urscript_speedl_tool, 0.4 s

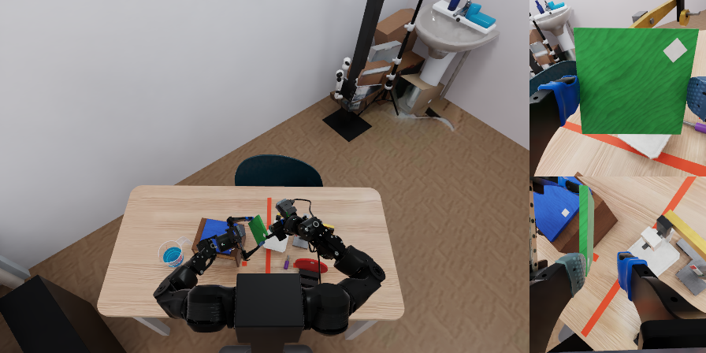R 26 1008 490, -52 76 38, 79 26 56, 29. L -43 1069 501, 88 10 46, 42 27 -87, 89. Camera 1279, -1 82 57, 100 1 0

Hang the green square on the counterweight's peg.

speedl(in_tool([0.000, 0.000, 0.000, 0.00, 0.00, 0.00]), a=5) # right
rq_move(176) # right
speedl(in_tool([0.013, 0.020, 0.029, 0.17, 0.08, -0.21]), a=5) # left
rq_move(52) # left
